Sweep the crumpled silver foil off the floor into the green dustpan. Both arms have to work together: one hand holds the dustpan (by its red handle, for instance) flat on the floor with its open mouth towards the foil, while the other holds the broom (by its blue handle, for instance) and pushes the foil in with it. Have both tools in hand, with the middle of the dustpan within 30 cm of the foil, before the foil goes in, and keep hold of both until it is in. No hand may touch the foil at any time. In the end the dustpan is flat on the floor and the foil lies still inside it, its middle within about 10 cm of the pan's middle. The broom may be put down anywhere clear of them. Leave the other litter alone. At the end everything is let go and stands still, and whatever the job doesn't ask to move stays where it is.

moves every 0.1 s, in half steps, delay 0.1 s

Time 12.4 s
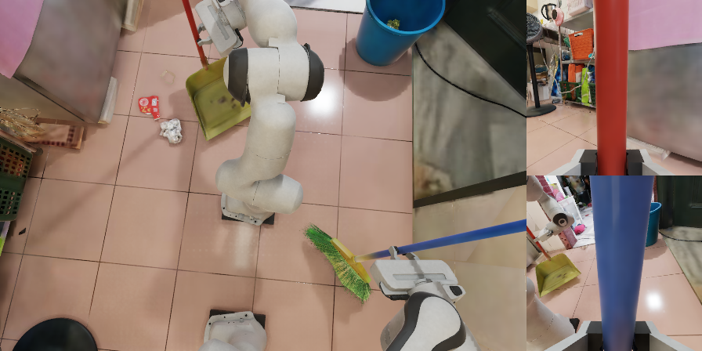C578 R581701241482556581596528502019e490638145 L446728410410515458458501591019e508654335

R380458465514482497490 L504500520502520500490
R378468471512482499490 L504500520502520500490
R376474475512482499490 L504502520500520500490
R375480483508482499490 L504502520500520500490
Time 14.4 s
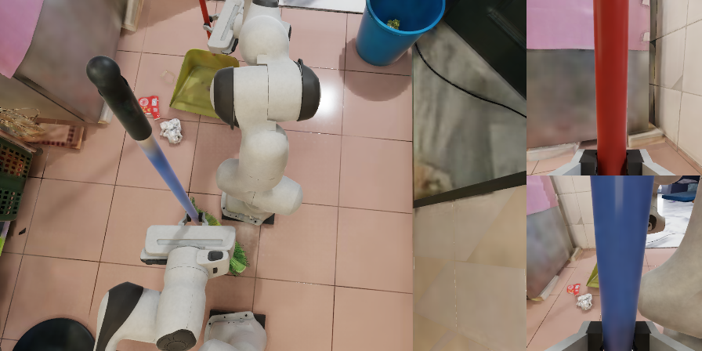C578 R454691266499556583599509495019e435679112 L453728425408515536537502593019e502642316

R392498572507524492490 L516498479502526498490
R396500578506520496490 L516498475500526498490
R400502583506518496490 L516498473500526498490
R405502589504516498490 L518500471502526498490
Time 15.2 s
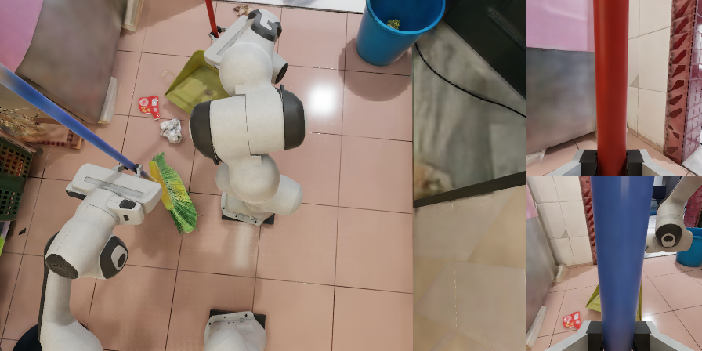C578 R413695300521550584595508471019e410698144 L460727415427515567568502573019e494637297

R405504593502510500490e482524603 L519498467500526498490
R420504576502508500490e492512586 L514498471502522498490
R435500561502506500490 L512498475502516498490
R461496535 L509500485500510498490
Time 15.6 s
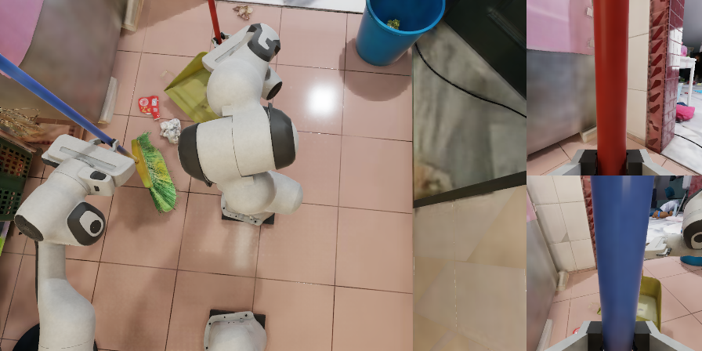C578 R397698316526548584593509465019e407703161 L463727410438515577578501562019e490637288

R472498522500502498490 L509498491500506498490
R489494509 L502498496
R496490502e502486502 L500502494
R500492500e502486498
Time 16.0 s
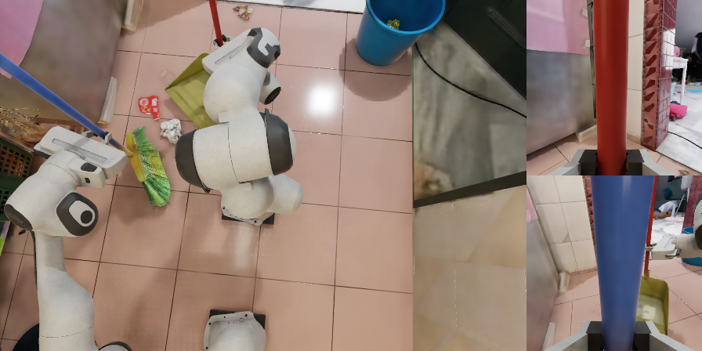C578 R393698318528548583593509464019e407704166 L464726409440515579580501560019e489637286

R500492500
R500494500
R500494500
R500494500
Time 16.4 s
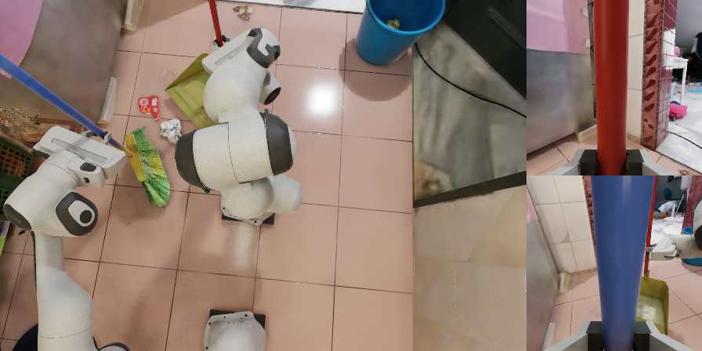C578 R393698318528548583593509464019e407703166 L464727409440515579580501560019e489637286

R500496500
hold
hold
hold
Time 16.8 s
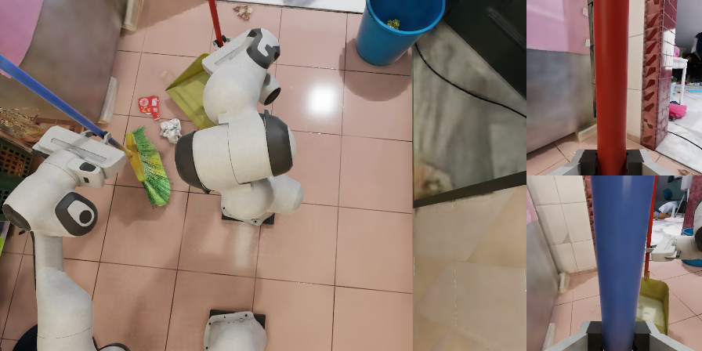C578 R393697318527548583593508464019e407703166 L464727408440515579580501560019e489637286

hold
R510510507 L496510496
R517518515498500500490 L491520489500502498490
R521540518496500502490 L489546487
R517556515 L489564491502500498490
R508548507 L496554498
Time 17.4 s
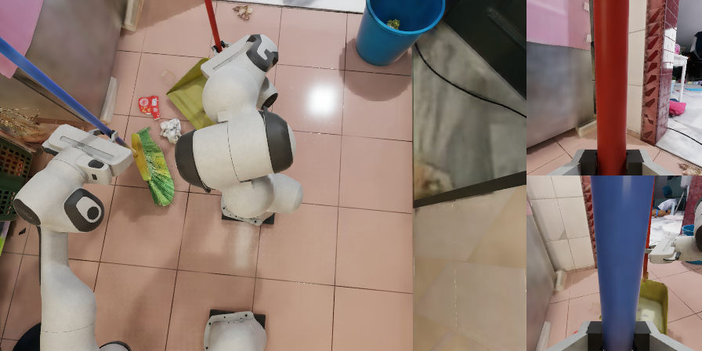C578 R396705321527550582593508464019e407703167 L462734406441516579580499560019e490637289

R504530500e500498496 L502534504
R515508513e503484508 L500508502
R532500526 L496504500
R551496546 L498504500
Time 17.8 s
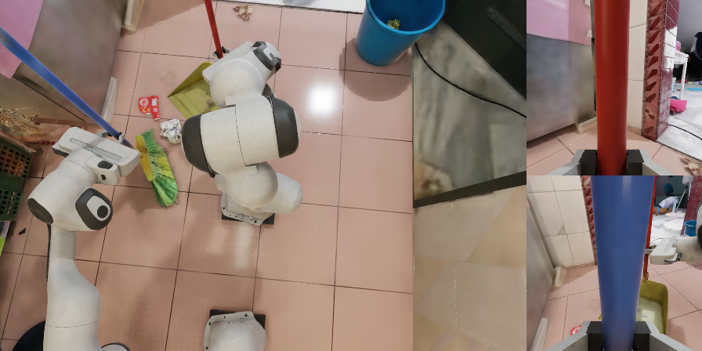C578 R400708324527550582593508464019e408702170 L462738406441515579580499560019e492637294

R552500552 L498504500
R548502552 L498504500
R548500550 L500504500
R550496550 L500504500
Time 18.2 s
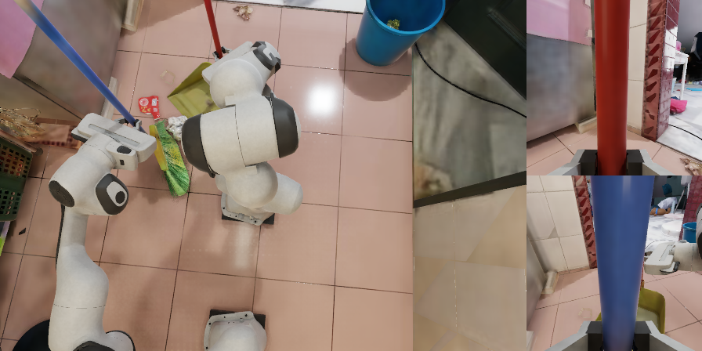C578 R411708334528550582593508464019e410699179 L462738406441515579580499560019e492637294

R550492552
R550492552
R548492552
R548494552
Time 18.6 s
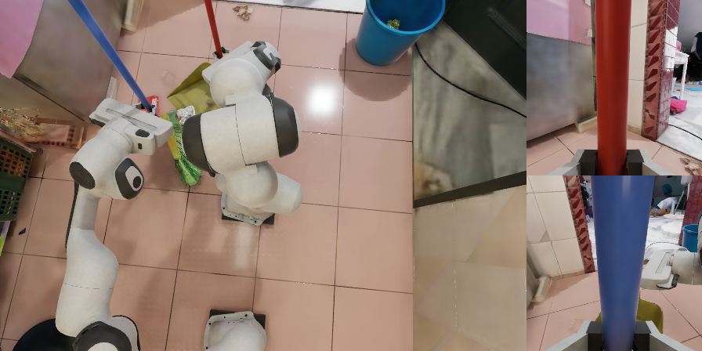C578 R422707345528550582593508464019e414696189 L462738406441515579580499560019e492637295

R548494552
R547496548
R545498545
R533500537
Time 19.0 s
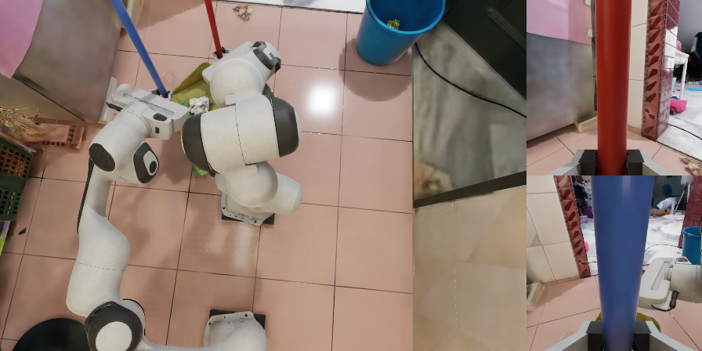C578 R433706354528550582593508464019e419695198 L462739406441515579580499560019e492637295

R524502530
R509502515
R502502504
hold
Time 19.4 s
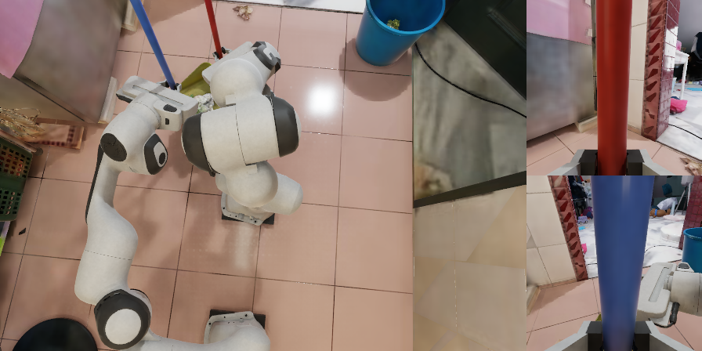C578 R436705358527550582593508464019e421695203 L462739406441516579580499560019e492637295

hold
hold
hold
hold
